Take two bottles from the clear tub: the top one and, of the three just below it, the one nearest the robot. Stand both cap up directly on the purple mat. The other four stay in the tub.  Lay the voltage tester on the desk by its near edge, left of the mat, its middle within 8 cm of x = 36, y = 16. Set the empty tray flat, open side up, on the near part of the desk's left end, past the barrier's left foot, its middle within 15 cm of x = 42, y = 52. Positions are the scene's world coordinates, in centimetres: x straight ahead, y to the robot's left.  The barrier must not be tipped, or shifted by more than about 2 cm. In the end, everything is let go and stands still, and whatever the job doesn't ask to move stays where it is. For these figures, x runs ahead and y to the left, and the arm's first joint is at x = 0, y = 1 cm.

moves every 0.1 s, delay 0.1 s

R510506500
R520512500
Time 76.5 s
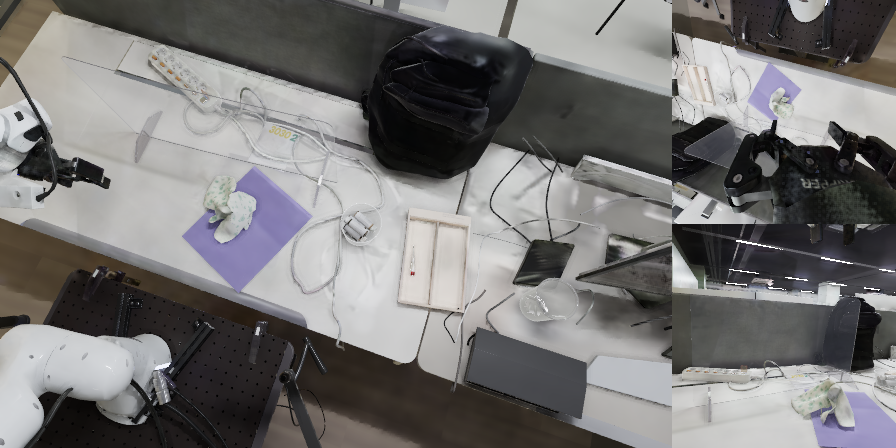C573 R376702329523597504403523511088e358640207

R532519501499498500500
R541523501498496499500
R546525502497493498500
R547526502496491498500
R546526502495490497500
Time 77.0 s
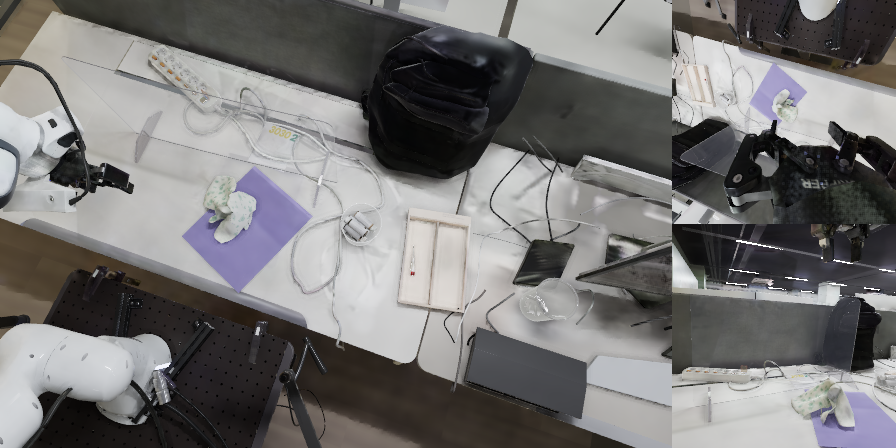C573 R386709329523597502403523509088e359639209

R546525502494490497500
R546525502494489497500
R546525503494489498500
R546525503494489498460
R546525502494489498460
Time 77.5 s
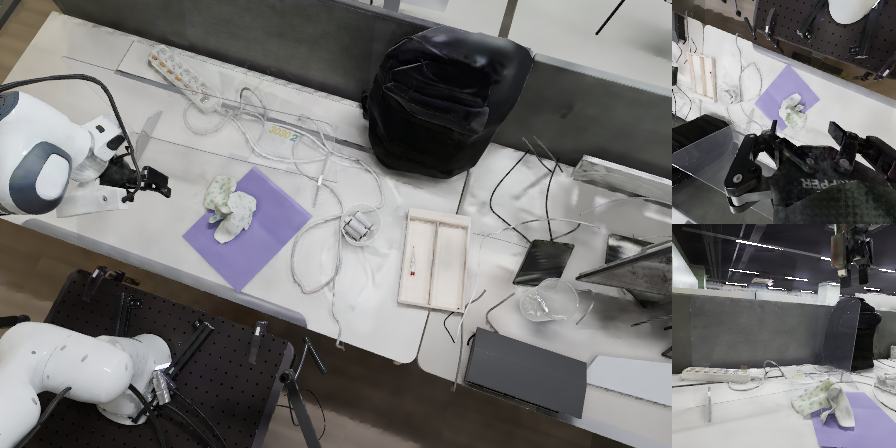C573 R402719329525597498403525496087e361636215

R546525502494489497460
R546525502494489497460
R545525502494489498469
R545525503494489498478
R546524503494489498489
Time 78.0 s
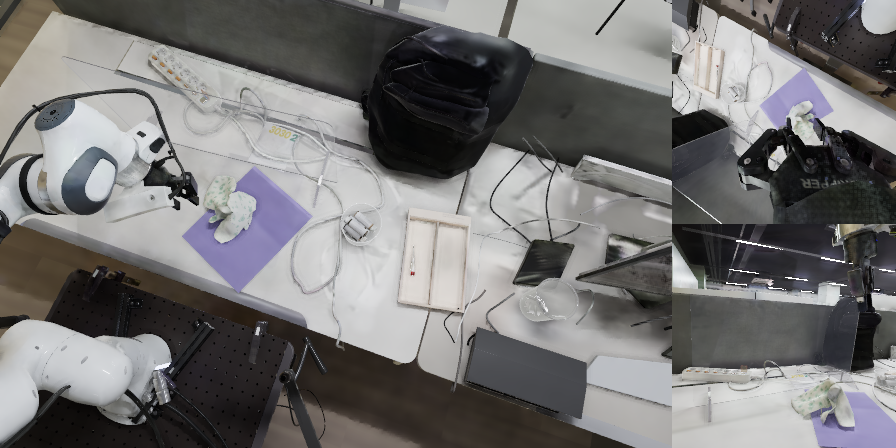C573 R417728329527596493405526483040e365633224

R547524503494489498500
R547524503494489498500
R547524504494489498500
R548523505494489497500
R548522506494489497500
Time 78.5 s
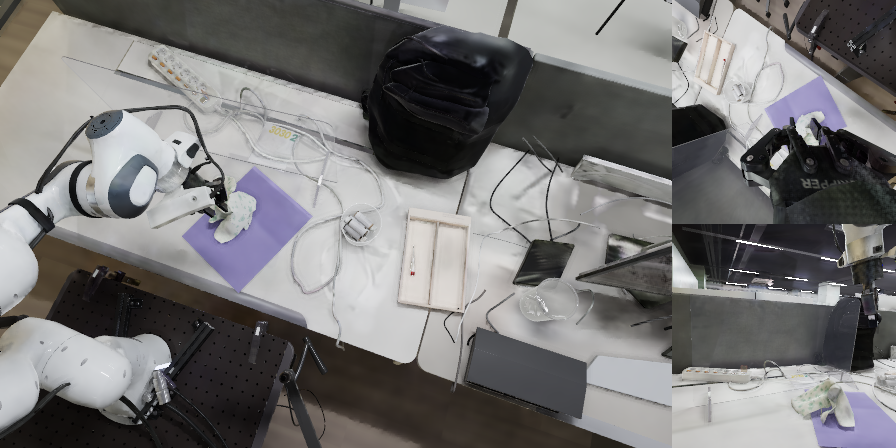C573 R433739328530595490408526470033e369631234

R549522506494489497500
R550522507493489498500
R550522507493489498500
R551523507493489498500
R551523507493489498500
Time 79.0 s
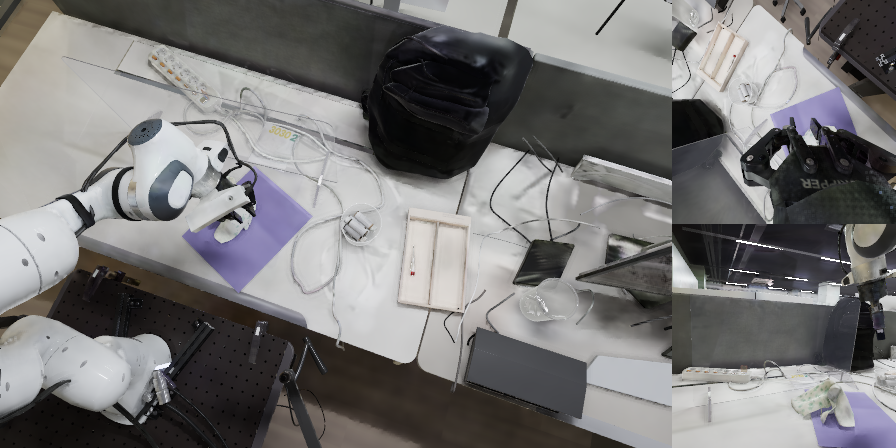C573 R448748328534593486413525457033e376630246

R551524507494489497500
R551523507494489497500
R551524507494489497500
R551524507493489498500
R552524508493489498500
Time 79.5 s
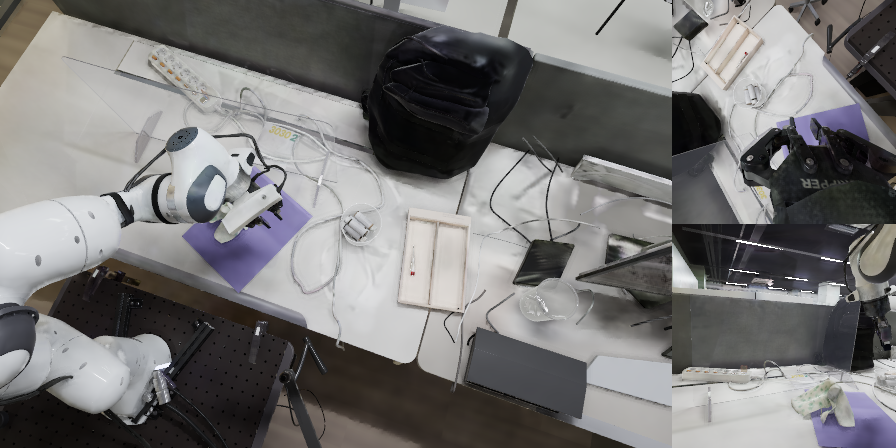C573 R463757328537591483419523445033e384632258

R552524508493489497500
R553524508494489497500
R552525508494489497500
R553525507494489497500
R553525508494489497500
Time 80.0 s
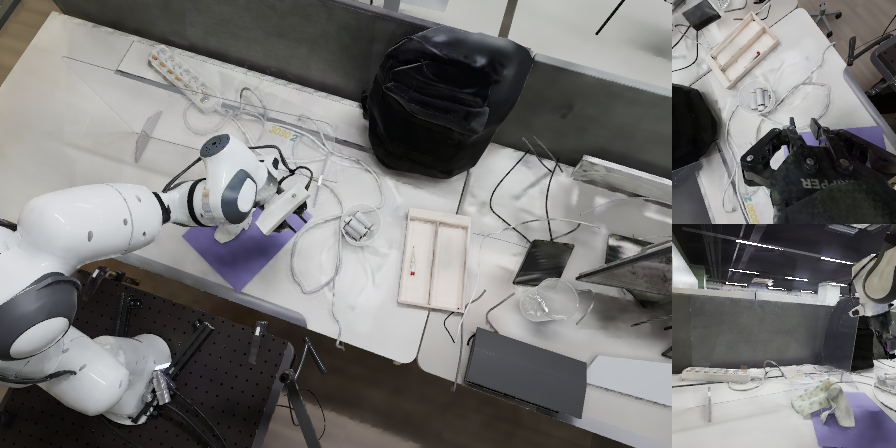C573 R478767328541589481427520435033e393637270

R552525508494489497500
R552526508495490498500
R551525509495491498500
R540518508497494498500
R537516508498495498500
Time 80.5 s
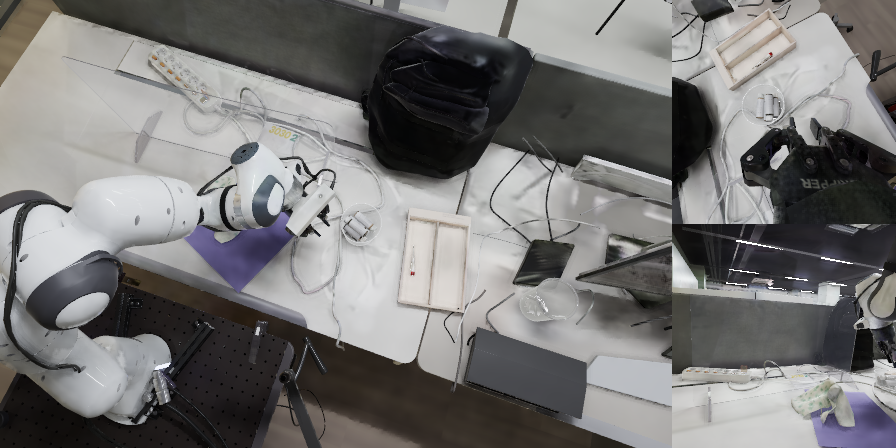C573 R493777328544587479434516427033e402644279

R533513508499496498500
R532511508499496498500
R527508507500497498500
R524507506500497498500
R522506506500497499500
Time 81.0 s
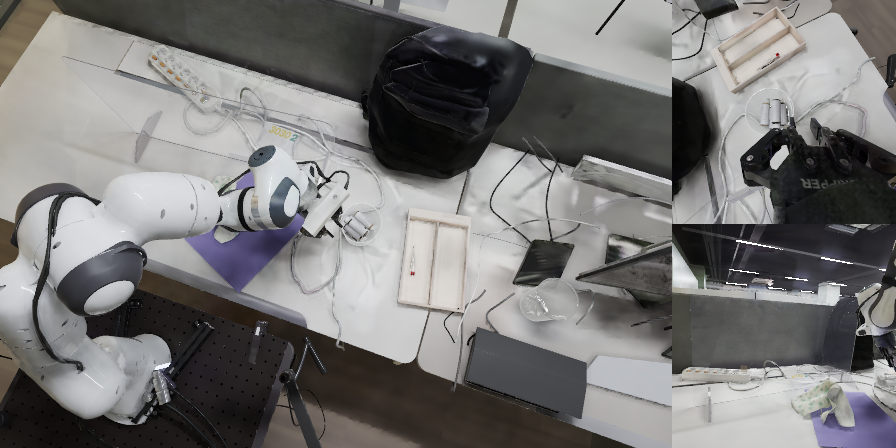C573 R501782329545587479435515426033e407650284

R520505505500497499500
R520504505
R518504505
R517504506
R516504506
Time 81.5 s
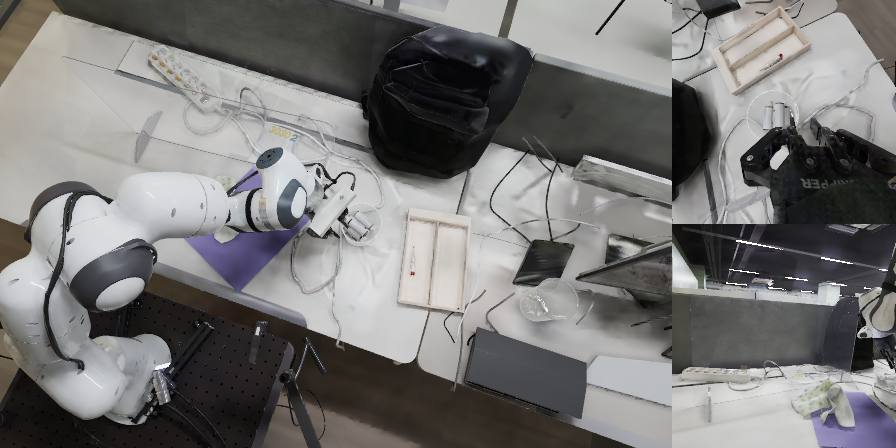C573 R505785329546586478436515425033e410653286

R515504506
R512502506
R511501505
R509499505
R508498505
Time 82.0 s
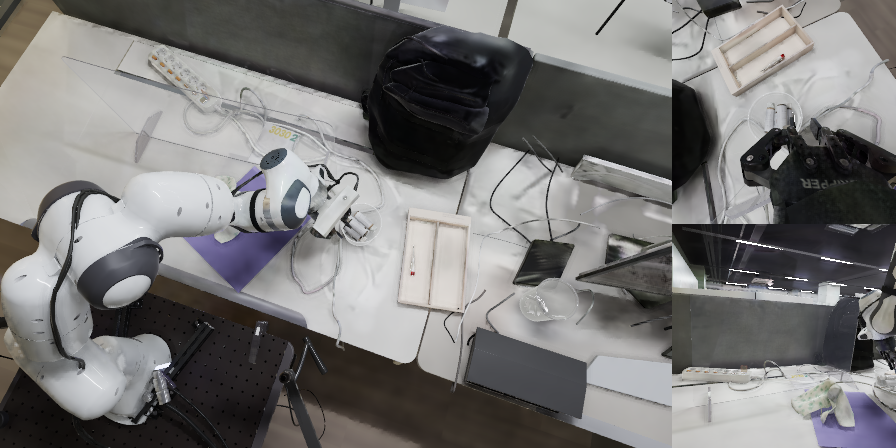C573 R507786330546586478436515425033e411654287

R508498504
R508498504
R507499503
R504500503
R501501502
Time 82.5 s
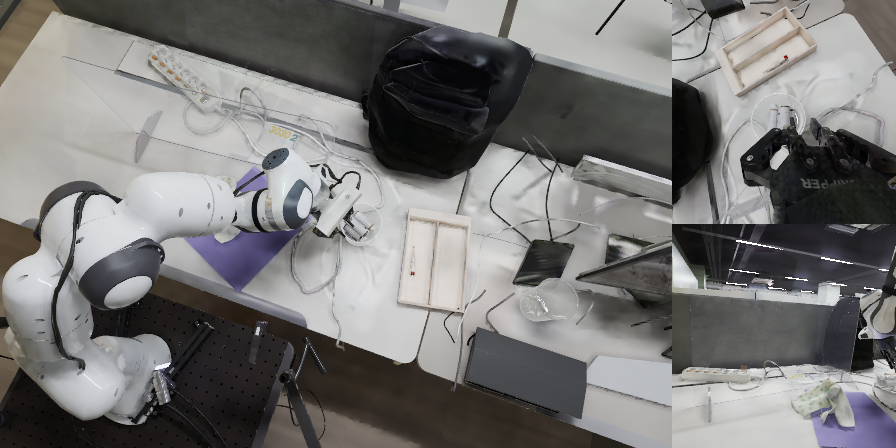C573 R509785330547586479437516424033e412655287

R499501502
R498501501
hold
hold
hold
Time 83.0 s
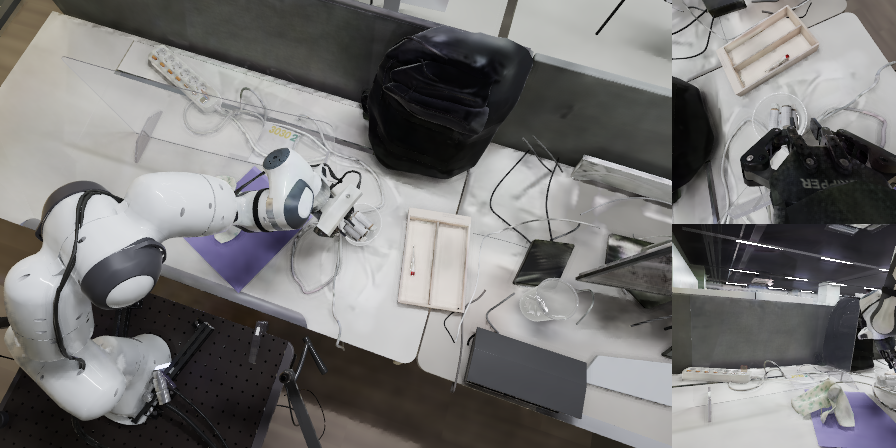C573 R509786331547586480437516424033e412655287

hold
R505503505501500501500
R509505511502500502500
R514512515502500503500
R516519517503500504500
R515524514502500503500
R513526512
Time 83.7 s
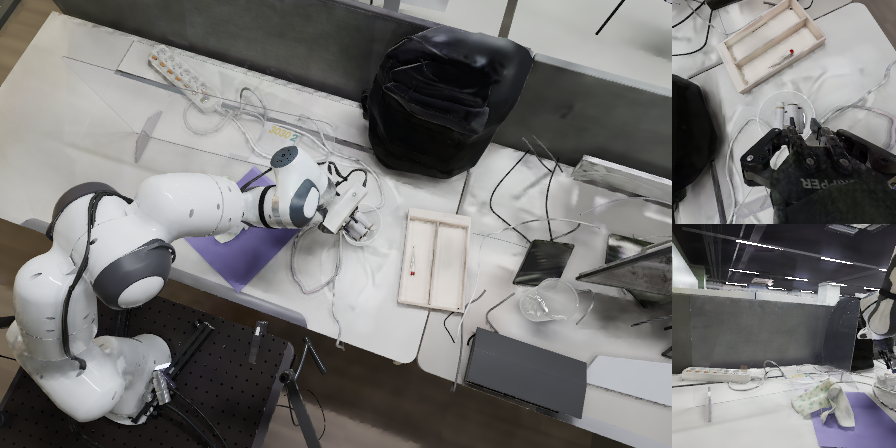C573 R512788334544588482437516424033e415658288

R510524509
R507521508
R505516507
R503511505
R503507504
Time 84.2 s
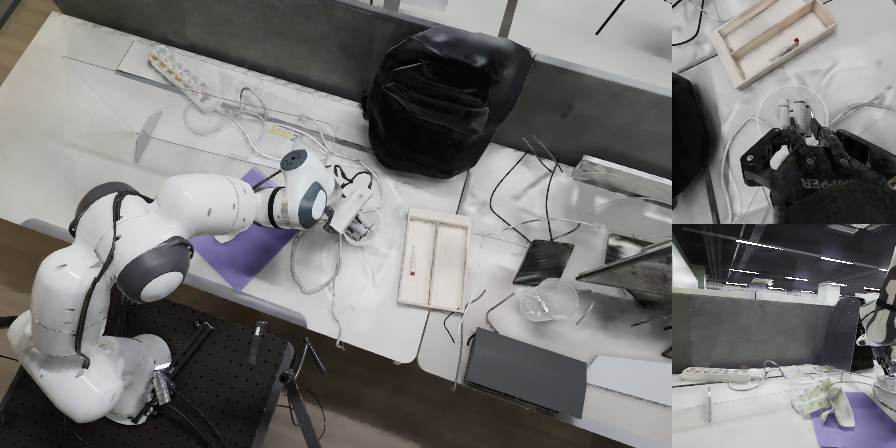C573 R515796337543589483437515424033e419664291

R502503503
R501501503
R501501502
R501501502500500500466
R500502501500500500466
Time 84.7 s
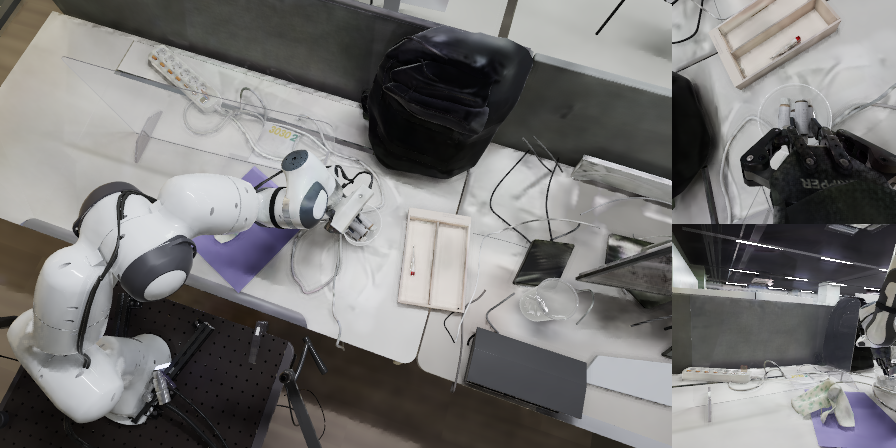C573 R515797337543589483437516424032e420665291

R500502501500500500470
R500502501500500500478
R499493500500500500478
R499486499500500500478
R495474497
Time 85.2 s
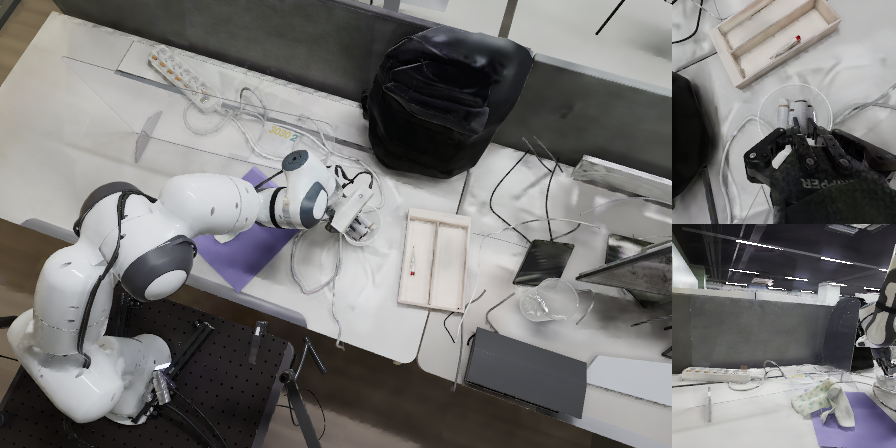C573 R515797337543589483437516424022e420665291

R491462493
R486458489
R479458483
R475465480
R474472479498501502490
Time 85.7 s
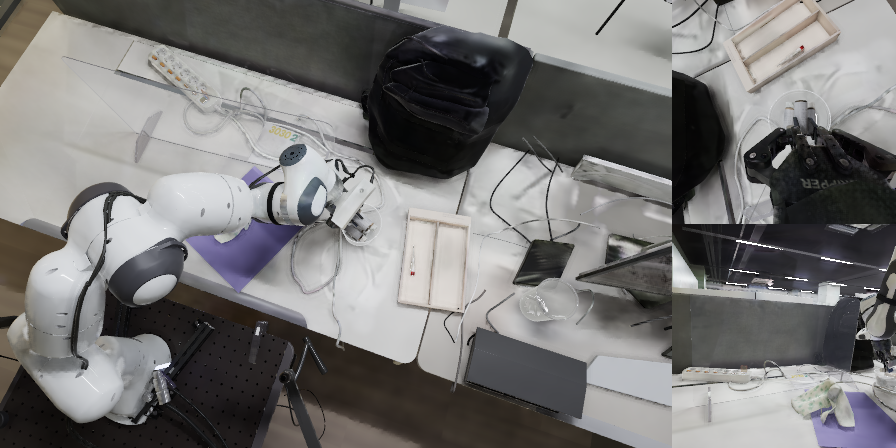C573 R516788338545588485438519424020e418661289

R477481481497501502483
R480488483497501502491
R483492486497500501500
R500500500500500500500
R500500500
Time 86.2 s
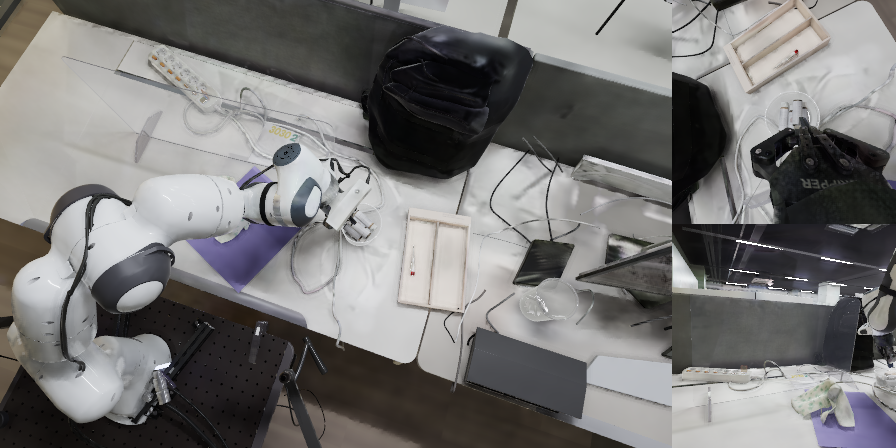C573 R513784336544589485437518424000e415656286

hold
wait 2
R501504499499500500534
R503509499499500501534
R505516499497500502530
R508522498496500503521
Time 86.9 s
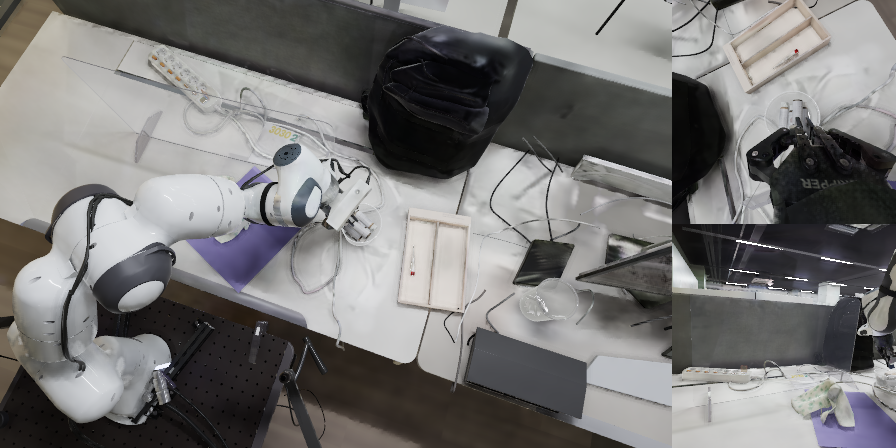C573 R513785336544589485437518424018e416657286

R508525498495500503511
R508524498494500503500
R506521499494500503500
R505513499494500502500
R504510499496500501500
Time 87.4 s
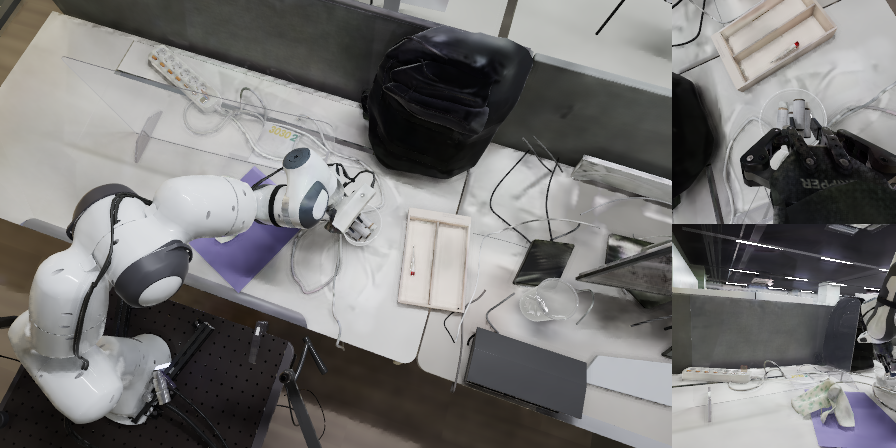C573 R515794336541589482437514424034e420663289

R503507498496500501500
R502507498497500501500
R502507497497501501500
R501507497497501501500
R501507498
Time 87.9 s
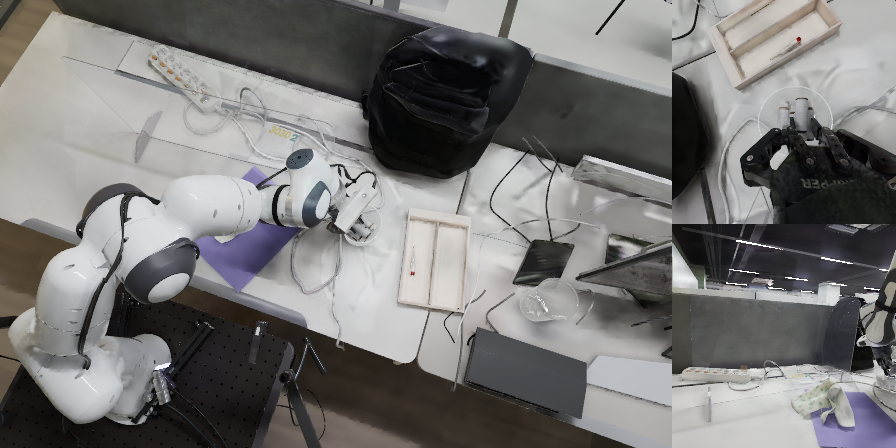C573 R516797337541589481437513423034e421666291

R501505498
R500503498
R499503497
R499503496
R499503496
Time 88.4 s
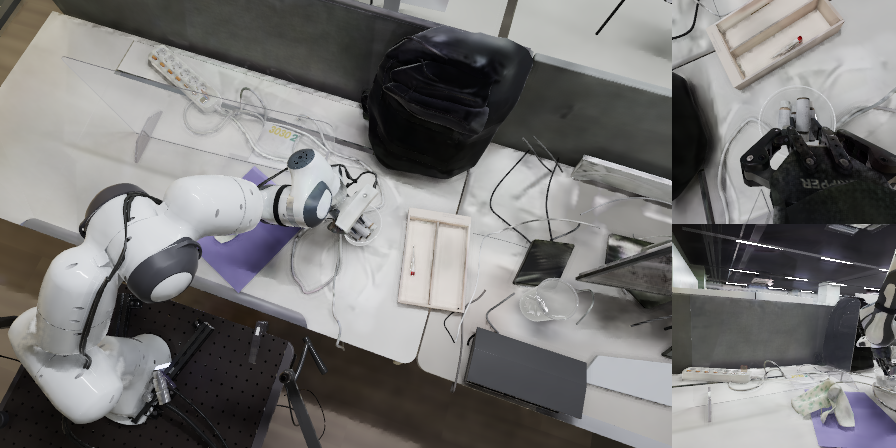C573 R517798337541589481437513423034e422667291

R499503496
R498503497
R498503497
R499503497
R499503498
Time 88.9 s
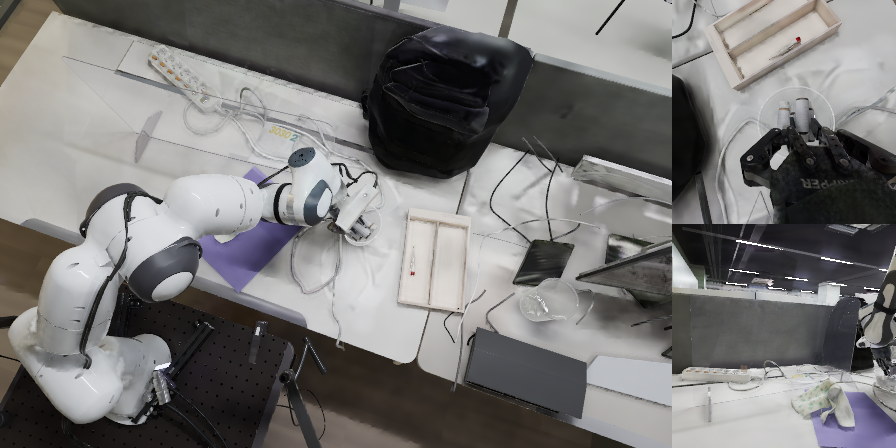C573 R517798336540589479437511423034e422667291

R499503498
R499502499
R499502499
R499502499
R499502499
R499502499
R499502499
R499502499
R499502499
R499502499
R499502499500500500466
R499502499500500500466
R499503499500500500470
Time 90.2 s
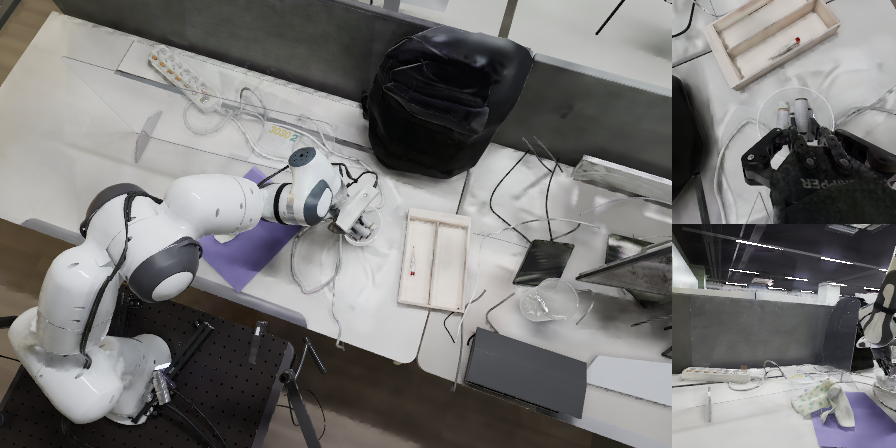C573 R517798336540589479437510423027e422667291

R499504500500500500477
R499504500500500500478
R499504500501500500478
R498496499
R497489498
R495477496
R492464494
R488457492
R484451490
R481453489
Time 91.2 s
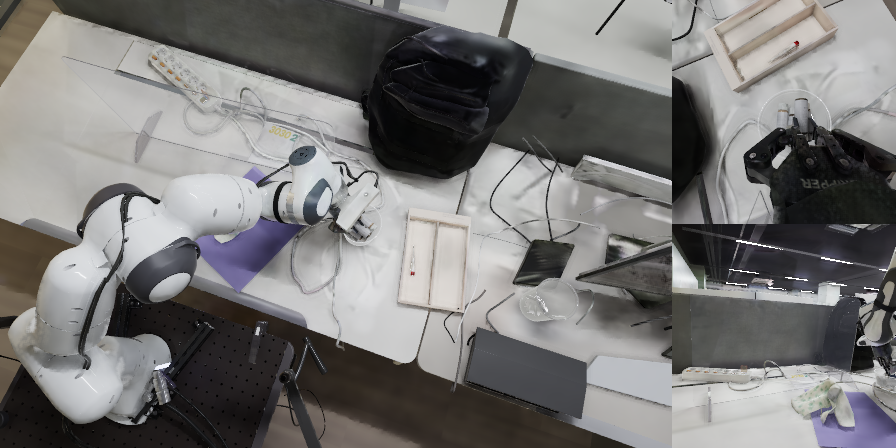C573 R517795336540589478436510424022e421666290

R479458489
R482467491
R485474493
R488478495
R490480496
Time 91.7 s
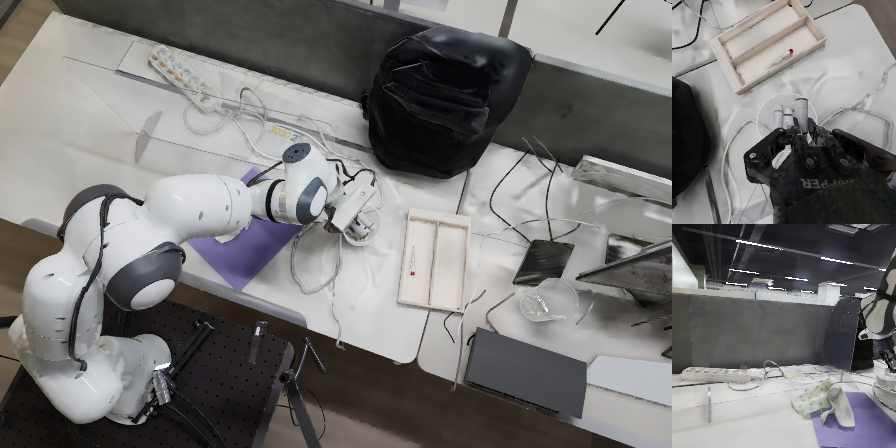C573 R514789333539589479436510424022e418660287

R492480497
R493480498
R496482499
R498487500
R500493500
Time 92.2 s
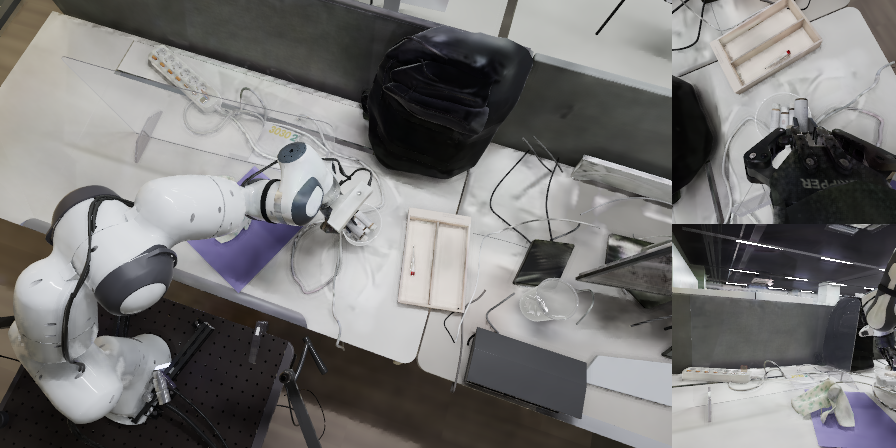C573 R512784333539590479436510424022e416656285

hold
R502503501
R503504501
R504504502
R504503502
